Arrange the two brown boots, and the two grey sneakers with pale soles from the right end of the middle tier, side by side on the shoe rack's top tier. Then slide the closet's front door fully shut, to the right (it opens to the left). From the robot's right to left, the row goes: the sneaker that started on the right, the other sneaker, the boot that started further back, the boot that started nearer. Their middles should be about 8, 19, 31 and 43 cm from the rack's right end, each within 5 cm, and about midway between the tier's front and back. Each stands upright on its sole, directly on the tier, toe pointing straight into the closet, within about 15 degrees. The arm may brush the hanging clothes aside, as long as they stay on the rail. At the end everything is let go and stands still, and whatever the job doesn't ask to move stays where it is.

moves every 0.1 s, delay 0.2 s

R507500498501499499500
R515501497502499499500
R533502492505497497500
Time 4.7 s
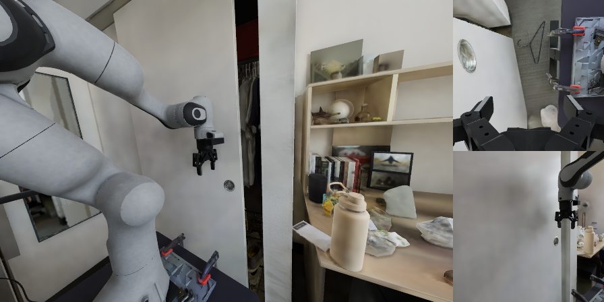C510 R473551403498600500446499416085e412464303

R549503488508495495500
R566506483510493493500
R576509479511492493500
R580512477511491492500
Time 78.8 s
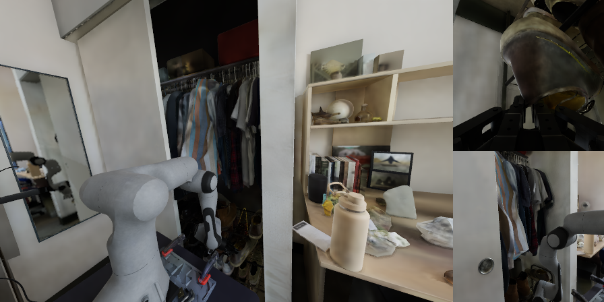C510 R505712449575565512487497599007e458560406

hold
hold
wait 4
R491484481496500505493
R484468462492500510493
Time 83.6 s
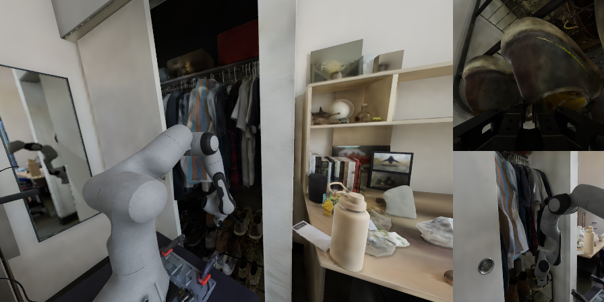C510 R516663463566567534456498590007e464515403

hold
hold
R500500499500500500518
R500500499500500500518
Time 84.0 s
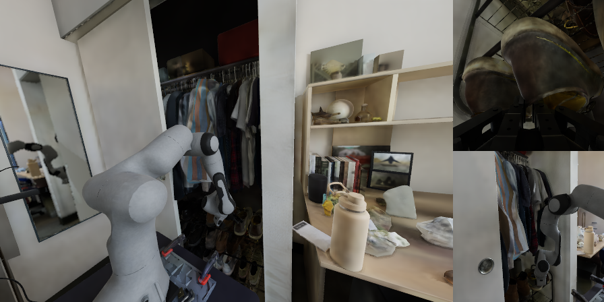C510 R516663463567567533457497590008e464516403

R500500499500500500516
R499500499499499500507
R498501498
R498501497
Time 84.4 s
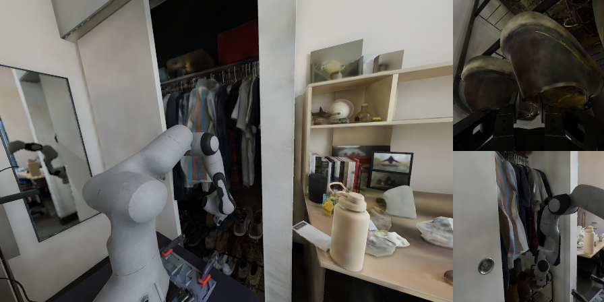C510 R516662463567567533458497591025e464516403

R498501497
R498501497
R498501497
R498501497
R498501498
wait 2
R492475497
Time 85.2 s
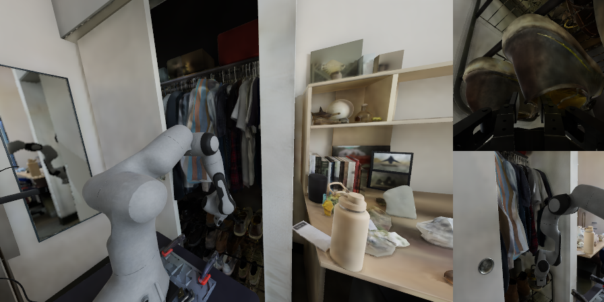C510 R516663463567567533458497591025e464515403

R484450493
R465433482499499501476
R449423473499498502476
R432424459497496503480
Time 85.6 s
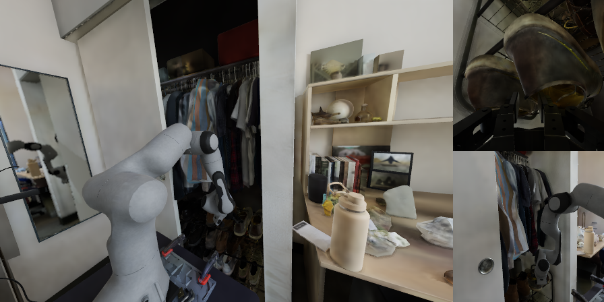C510 R512655461566567534456498590016e460506401

R422429449495495505490
R421433446495494505500
R424434448495495505500
R426435457497495503500
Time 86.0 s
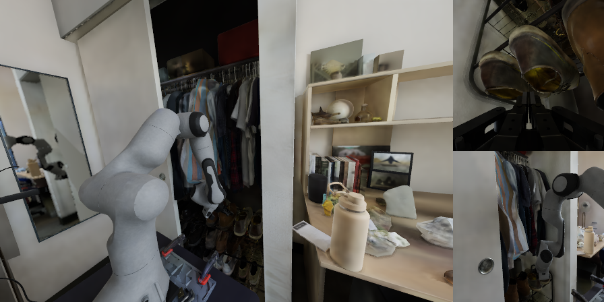C510 R493640452561572535451499587002e452489394

R427435466498495501499
R424436478500495499499
R422438487501495498499
R421440495502496497499
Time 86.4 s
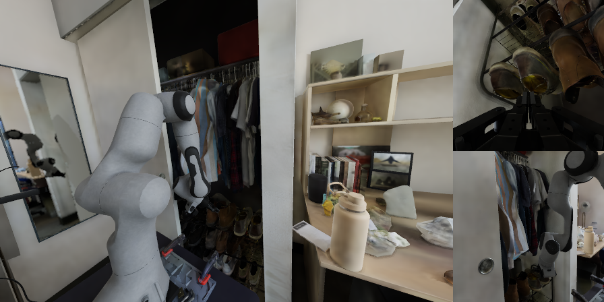C510 R471625443556575535446501584002e441473381

R423442500503496495499
R426444501504496494499
R428445500504496494499
R429446499503496495499
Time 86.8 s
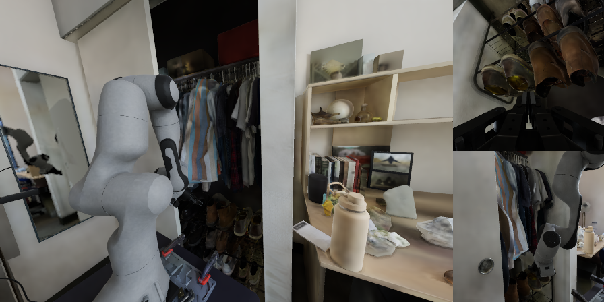C510 R446610444555574539442500582002e431464368

R431446499502496495499
R431446502500493494499
R431447506498491493499
R431447513494486490499
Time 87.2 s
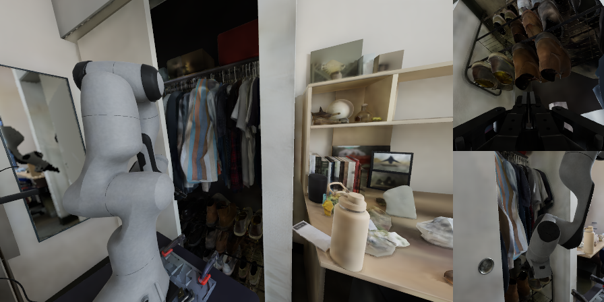C510 R422596444555572543438501578002e424460356

R430448520491482488499
R430450526487478487499
R429452529485476486499
R432455530484477486499
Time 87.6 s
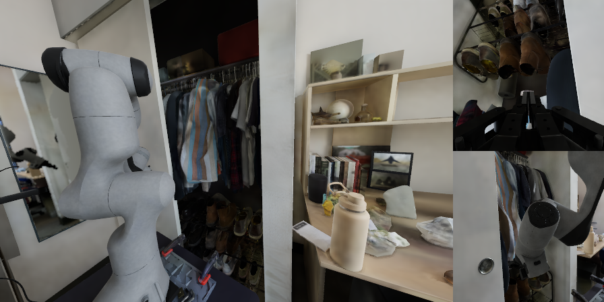C510 R398580449553569549423516562002e419458349

R433459529484478486499
R444471524487483489499
R455481520489487491499
R478497511493495495499
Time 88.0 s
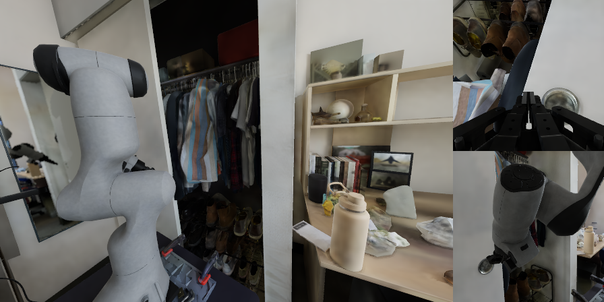C510 R381567456551569552415532541002e417459349

R495507505496501499499
R502509501498503500499
R503507501499504500499
R502503501500503501499
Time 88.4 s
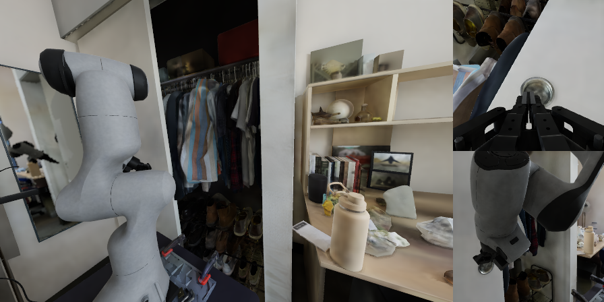C510 R376566458551569552414537535002e416459352

R501501501500503501499
R501501502500503501499
R501501502500503501499
R501501502500503501499
hold
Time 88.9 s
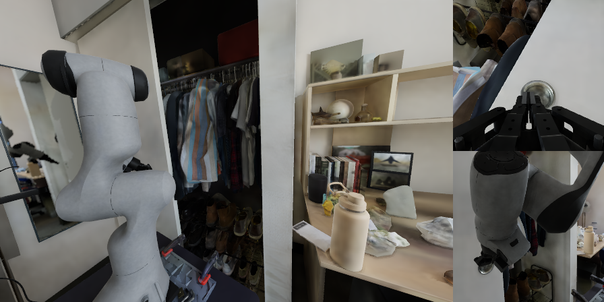C510 R377566458551569551414537536002e416460353

R498501502
R498501501
hold
hold
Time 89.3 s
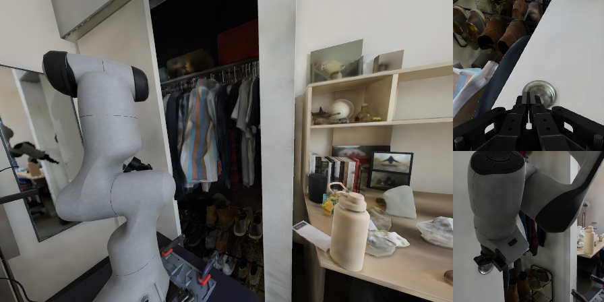C510 R377566458552570550415537537002e416460354

hold
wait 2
R502509505503499503499
R504518511506499507499
R508530522509498510499
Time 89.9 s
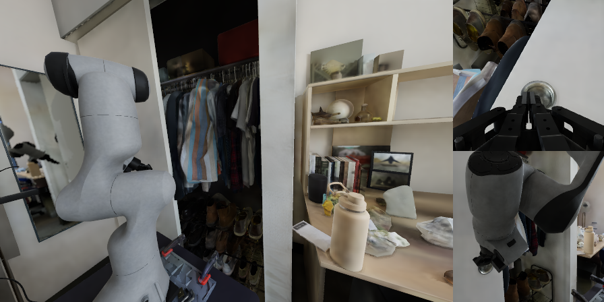C510 R377567458552570550415536538002e416460355

R513539529511497512499
R515534528507497509499
R513526523504497506499
R508514518502497503499
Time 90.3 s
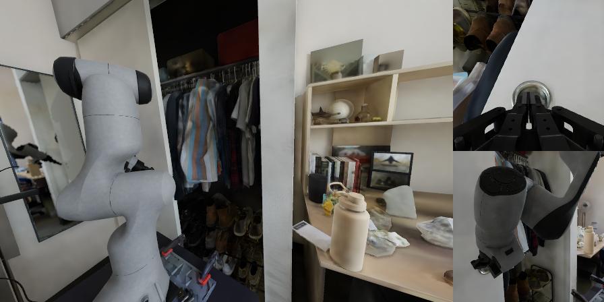C510 R379574465546569556412525541002e416461359

R503504517502496502499
R501500512501496502499
R502499508501496502499
R505500503500496501499
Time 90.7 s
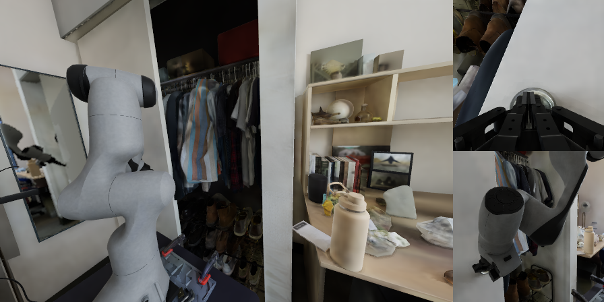C510 R382578469545569556412523542002e417463363

R508501499500496500499
R510500497500496500499
R513500495500496499499
R516499493500495499499
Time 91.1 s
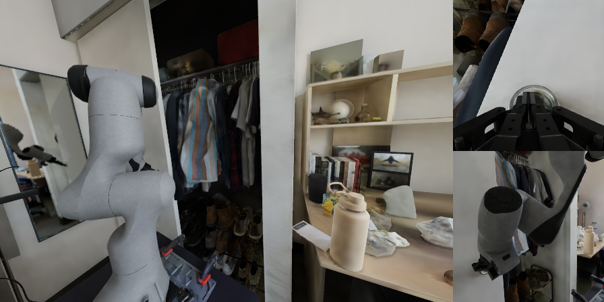C510 R383578470545570556412522543002e417463363

R518498491500495499499
R522495489500495499499
R529494488499496498499
R540494485499496497499
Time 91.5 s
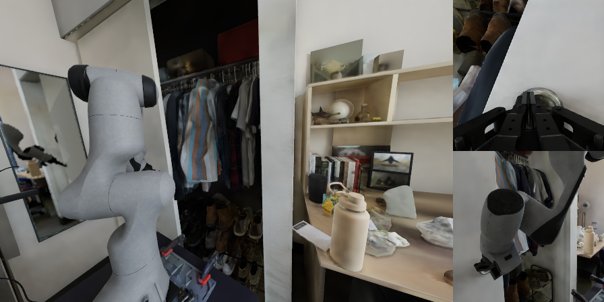C510 R385578469544570556412522542002e418462362

R551494482498497495499
R565494478498498493499
R578494474497499492499
R592494468496500491499
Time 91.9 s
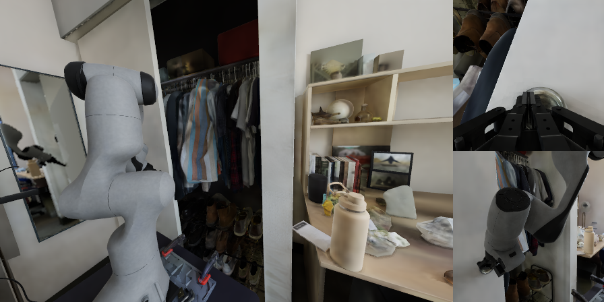C510 R388578468542571557411522539002e419461359

R602494464496501490499
R613494459496501489499
R620493456495502488499
R622493455495502488499
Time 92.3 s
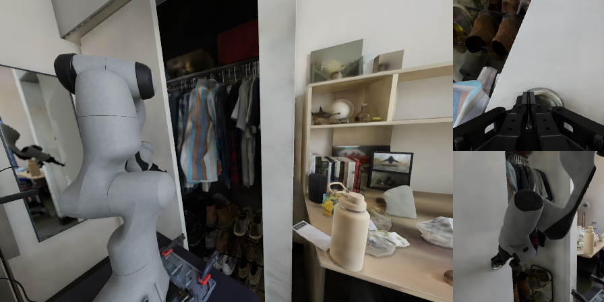C510 R402578461544570556411526537002e422459351

R621493456495502488499
R618492457495502489499
R613492460495502490499
R607491462494501491499
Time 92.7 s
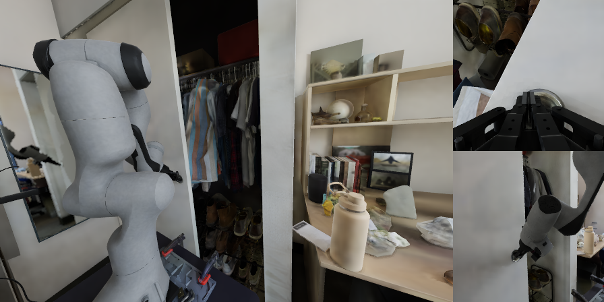C510 R427578450550569553414534537002e425456339

R602491465494501492499
R597490467495500493499
R594490468495500493499
R591490469495499493499
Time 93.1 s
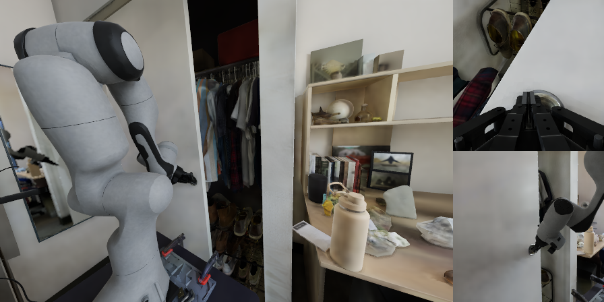C510 R452578439555568548417541538002e427456329

R590489470495499493499
R589489470495499493499
R588489471495499493499
R588488471495500493499
